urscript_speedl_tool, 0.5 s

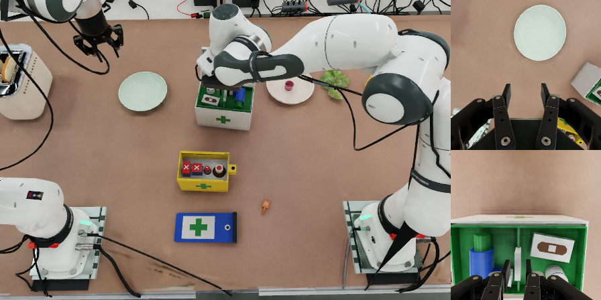R -4 912 679, -1 100 1, -99 -1 13, 24. L -366 741 689, 0 100 0, 94 0 35, 49. Camera 1070, 0 90 44, 100 0 0

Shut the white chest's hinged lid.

speedl(in_tool([-0.067, 0.001, -0.165, 0.00, -0.07, -0.01]), a=5) # right
rq_move(177) # right
speedl(in_tool([0.000, 0.000, 0.000, 0.00, 0.00, 0.00]), a=5) # left
rq_move(112) # left
